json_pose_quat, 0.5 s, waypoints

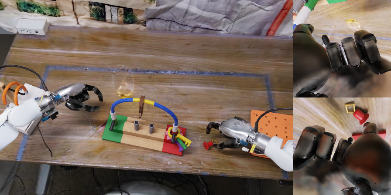R 447 -255 65, -2 48 -88, -87 -44 -22, 43, tips -4 -135 245, -3 -190 246, 9 -146 145, 33 -145 138, 48 -147 128. L 519 189 154, -14 -78 -61, 99 -13 -6, 26, tips -36 151 231, -36 186 231, -13 155 133, 7 158 128, 24 168 121. Camera -8 -32 1105, 51 4 -86, 8 -100 0
{"right": {"position": [0.447, -0.255, 0.065], "rotation": [0.208, -0.837, 0.489, 0.134], "gripper": 0.043, "thumb": [-0.004, -0.135, 0.245], "index": [-0.003, -0.190, 0.246], "middle": [0.009, -0.146, 0.145], "ring": [0.033, -0.145, 0.138], "little": [0.048, -0.147, 0.128]}, "left": {"position": [0.519, 0.189, 0.154], "rotation": [0.269, 0.665, 0.602, -0.351], "gripper": 0.026, "thumb": [-0.036, 0.151, 0.231], "index": [-0.036, 0.186, 0.231], "middle": [-0.013, 0.155, 0.133], "ring": [0.007, 0.158, 0.128], "little": [0.024, 0.168, 0.121]}}

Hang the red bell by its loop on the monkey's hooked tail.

{"right": {"position": [0.446, -0.253, 0.056], "rotation": [0.060, -0.868, 0.492, 0.036], "gripper": 0.046, "thumb": [-0.004, -0.136, 0.245]}, "left": {"rotation": [0.269, 0.666, 0.602, -0.350], "gripper": 0.029, "thumb": [-0.036, 0.152, 0.231], "index": [-0.035, 0.185, 0.230]}}
